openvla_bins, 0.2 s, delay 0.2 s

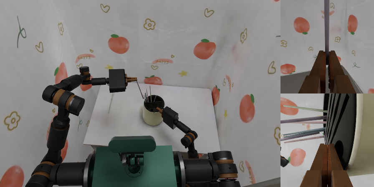R 122 105 1145, -67 -49 56, 13 66 74, 0. L -32 -83 994, 99 -7 11, -12 -84 52, 2. Camera 1207, -2 -57 -82

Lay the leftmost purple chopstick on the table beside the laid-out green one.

128 128 128 128 128 128 0 119 154 169 156 103 153 0
